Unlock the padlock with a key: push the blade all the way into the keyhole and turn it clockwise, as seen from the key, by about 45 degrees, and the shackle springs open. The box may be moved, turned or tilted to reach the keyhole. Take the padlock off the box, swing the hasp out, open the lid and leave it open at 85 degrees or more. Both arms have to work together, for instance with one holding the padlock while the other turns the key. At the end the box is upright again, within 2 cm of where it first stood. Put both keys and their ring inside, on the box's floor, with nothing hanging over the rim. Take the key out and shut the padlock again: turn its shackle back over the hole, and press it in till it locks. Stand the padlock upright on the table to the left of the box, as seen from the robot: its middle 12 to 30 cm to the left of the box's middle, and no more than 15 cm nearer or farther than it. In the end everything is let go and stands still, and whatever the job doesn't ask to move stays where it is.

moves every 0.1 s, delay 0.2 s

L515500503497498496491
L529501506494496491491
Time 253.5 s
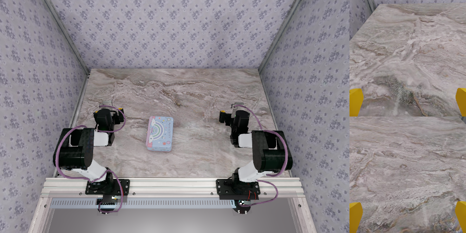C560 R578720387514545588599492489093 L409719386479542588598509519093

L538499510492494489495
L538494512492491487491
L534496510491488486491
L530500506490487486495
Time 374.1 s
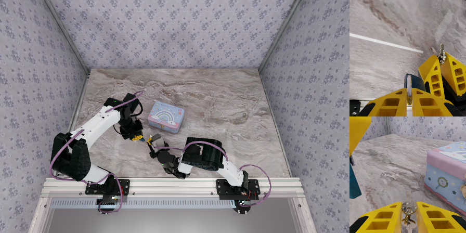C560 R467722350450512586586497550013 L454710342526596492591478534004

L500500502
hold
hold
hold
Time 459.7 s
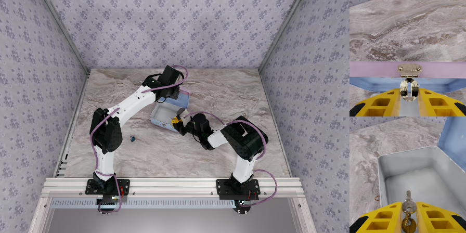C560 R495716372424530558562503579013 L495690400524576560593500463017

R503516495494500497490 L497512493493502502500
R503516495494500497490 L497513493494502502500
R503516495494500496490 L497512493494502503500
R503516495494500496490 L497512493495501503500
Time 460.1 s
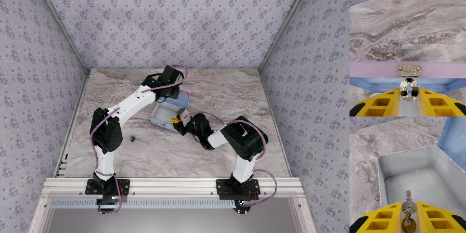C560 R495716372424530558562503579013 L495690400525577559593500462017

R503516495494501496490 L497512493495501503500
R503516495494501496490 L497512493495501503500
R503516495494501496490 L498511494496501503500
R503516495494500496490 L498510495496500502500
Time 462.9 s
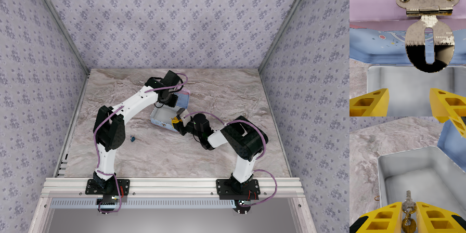C560 R495716372424530558562503579013 L488703391512590541593504463041

L469481463493488498500
R497495501 L463493462491488499500
R494487503499500498490 L462502462489488500500
R491479505499499498490 L461506462489488500500
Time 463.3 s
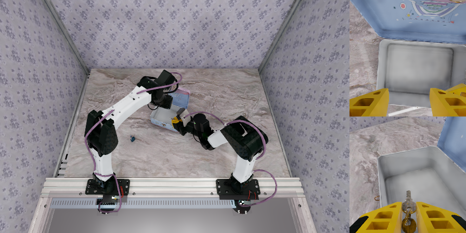C560 R495716372424530558562503579013 L481697382511592537596500472041

R491479504 L472502471492491499500
R489477505499498496490 L473500471493491499500
R488475507500497495490 L472500470493491499500
R486472509499496493490 L466503464491490499500
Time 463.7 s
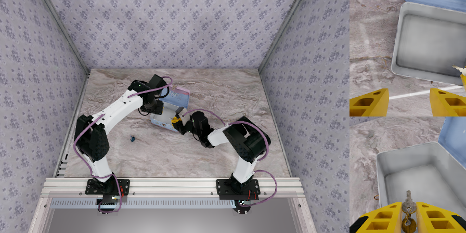C560 R494717373426537556562505579013 L471699374507595530598499481041

R487471507502496496490 L473501471493492499500
R486471507502495495490 L473502471492492499500
R486470509502494494490 L472504468492491500500
R484470511501493492490 L466507463490490500500
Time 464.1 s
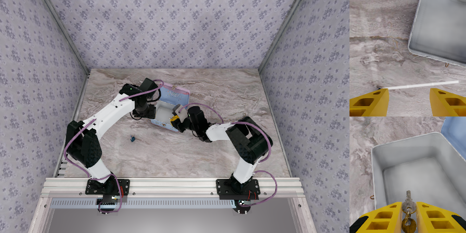C560 R493719375430550551561505579013 L462700367505597524599497489041

R485468510504494496490 L474504470492492500500
R483467512505493496490 L476509472492492500500
R481469515504492494490 L476517472491491500500
R478467518504491493490 L473522470489490500500
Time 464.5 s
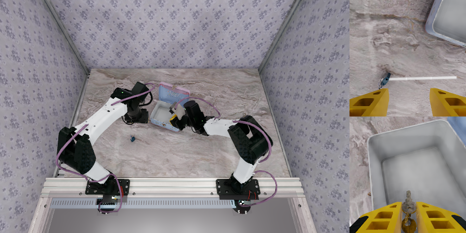C560 R493720375435563543559505581013 L454702360504598518600497497041

R478467518504490493490 L475526474490490499500
R480468516504490493490 L479529478491490499500
R480470516503490492490 L481534480492490498500
R481470513505492496490 L490523488496493498500
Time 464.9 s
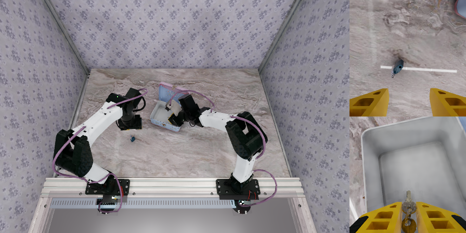C560 R491721378443575534554504584013 L444711352501600505600499507041

R480470515504491494490 L497511495499495498500
R480472517502490490490 L503501500502498498500
R477474521503490490490 L502500500
R479478517503490491490 L501500497
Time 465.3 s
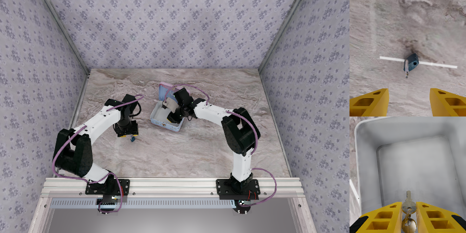C560 R489722380452584523550504587013 L441717350501600502599499512041

R484487507503492494490 L501500496
R484493504505493498490 L500500496
R483495504507494502490 L500499497
R480494509510494505490
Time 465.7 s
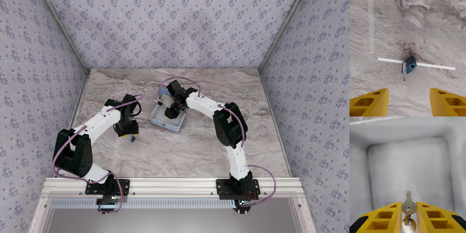C560 R489725382462591515546505589013 L441717349502600502599498513041

R479489510511495506490
R478491511511495507490
R475489514513496509490
R474488516513496510490
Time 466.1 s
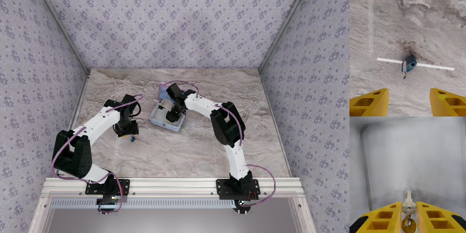C560 R491730380466593511545506589013 L441717349502600503599497513041

R473484517513496510490
R474486516513496509490
R475489514512496508490
R476491513511496508490
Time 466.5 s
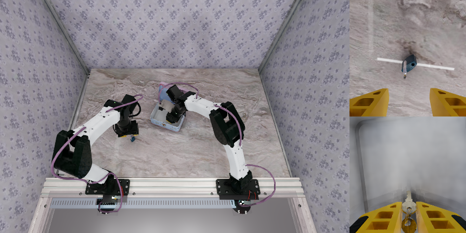C560 R490732381464592513545505589013 L441717349502600503599497513041

R478494512510496507490
R479497510510496506490
R480497509509496506490
R481497508508496505490
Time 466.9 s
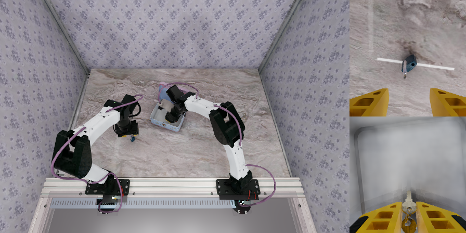C560 R489732382462591515545504589013 L441717349502600503599497513041

R483497507507496504490
R483497506507496504490
R483497506507496504490
R483497506507496504490
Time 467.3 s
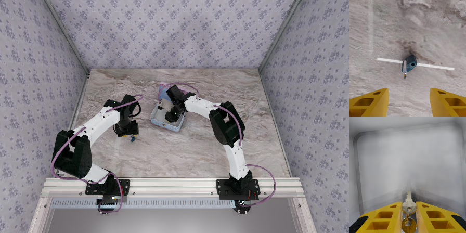C560 R488732383461591516545503589013 L441717349502600503599497513041

R485497506507497503490
R486497505506497503490
R489497504505498503490
R493497503503498502490
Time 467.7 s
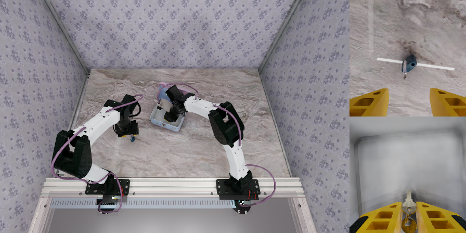C560 R486732384459589518543501590013 L441717349502600503599497513041

R496497502
R498497502
R498497502
R498497502
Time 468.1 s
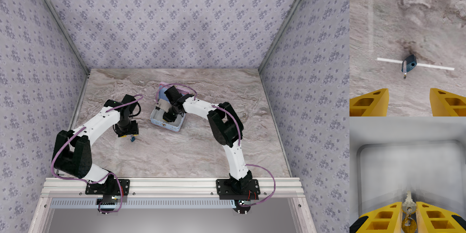C560 R484732384458588520541499591013 L441717349502600503599497513041

R499497502
R499497502
R499497502
R499497502
R499497502
R499497502
R499497502
R499496501501501501515 L499507499499499500500
R499496501501501501515 L498515497498499501500
R502488500501501501513 L498519497
R505477498 L499519501499499501500
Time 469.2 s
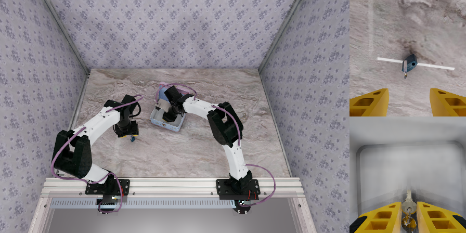C560 R485733384458589520541499591026 L441718348502600501599498513041

R507466496 L501517505
R509456495 L501517506
R508446495502500502507 L501517506
R506439497504500504507 L501516505
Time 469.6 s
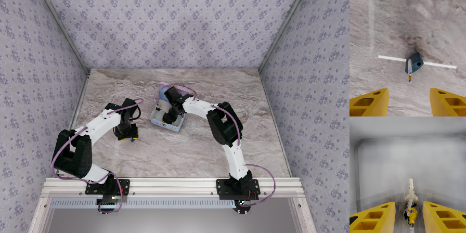C560 R486733382460590517541501591027 L441722347501600500599499514041

R504438499505500505500 L501514506
R504448500505501504500 L501511505
R504454499504501504506 L500509504
R504458499504501504506 L500508504
